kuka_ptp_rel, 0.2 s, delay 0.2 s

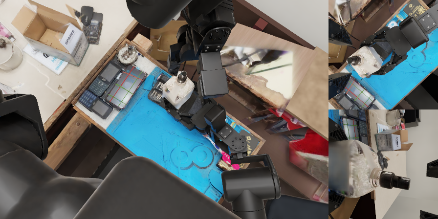R joints -2 -23 40 -108 -4 16 38, 322 136 119, 16 93 -34, 99 -17 0, 74. L joints 50 142 49 -126 31 24 -62, 344 126 264, -11 2 -99, -70 71 9, 54. Camera 144 42 870, 14 11 -98, 61 -79 0

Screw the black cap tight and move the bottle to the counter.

R: GRIP(33.3)
L: PTP_REL {A1 0.96, A2 0.16, A3 -0.53, A4 -0.10, A5 -0.60, A6 0.35, A7 0.98}
L: GRIP(48.8)
